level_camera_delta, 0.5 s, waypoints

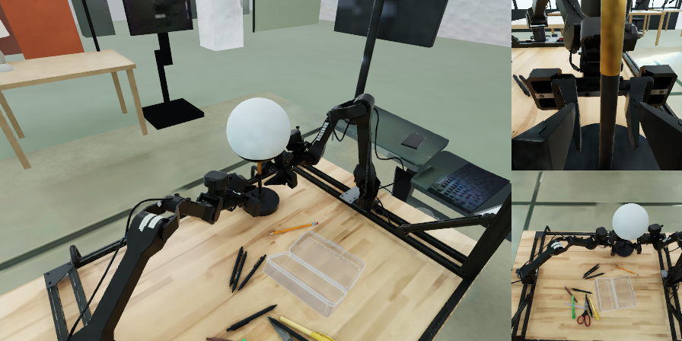R 24 606 809, -79 17 -59, -60 1 80, 50. L 9 651 799, 78 19 60, -61 -1 79, 50. Camera 714, 0 57 82, 100 0 0

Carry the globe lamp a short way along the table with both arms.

R551489539500500501530 L449489461500500499529
